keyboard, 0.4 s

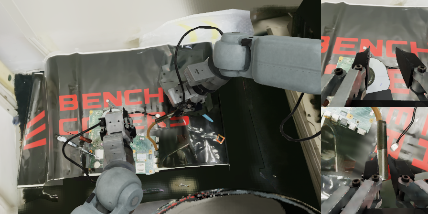R 33 990 298, -46 86 -22, -42 1 91, 14. L -122 963 301, -12 60 79, 99 0 14, 33. Camera 1068, 0 95 31, 100 0 0

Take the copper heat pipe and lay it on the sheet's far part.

R> a17 r5 w46 q2 x14 L> d26 r10 w11 e3 x1
